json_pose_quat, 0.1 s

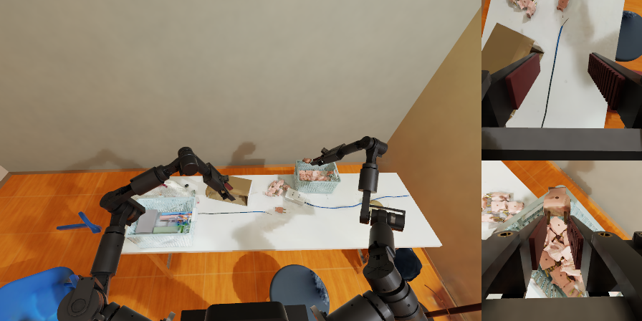R 763 -460 226, 44 32 -84, 70 -71 9, 23. L 529 33 274, 6 -46 -88, -99 -17 2, 56. Camera -77 13 1198, 67 -3 -75, -4 -100 0
{"right": {"position": [0.763, -0.460, 0.226], "rotation": [0.064, -0.883, -0.376, -0.275], "gripper": 0.023}, "left": {"position": [0.529, 0.033, 0.274], "rotation": [0.161, 0.743, -0.625, 0.178], "gripper": 0.056}}

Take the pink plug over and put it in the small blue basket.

{"right": {"position": [0.763, -0.462, 0.203], "rotation": [0.064, -0.884, -0.375, -0.271], "gripper": 0.018}, "left": {"position": [0.530, 0.034, 0.272], "rotation": [0.164, 0.740, -0.627, 0.179], "gripper": 0.058}}
